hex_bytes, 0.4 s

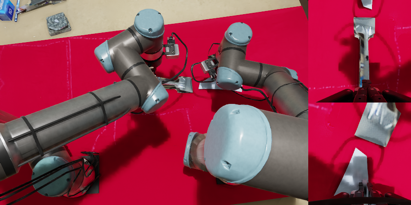R 249 903 397, 0 100 0, -39 0 92, 9. L -15 801 364, 0 100 0, 7 0 -100, 1. Camera 945, -1 95 30, 100 1 0

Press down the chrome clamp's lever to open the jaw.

81E80D8088007FF835FFF800800800800800800FF6
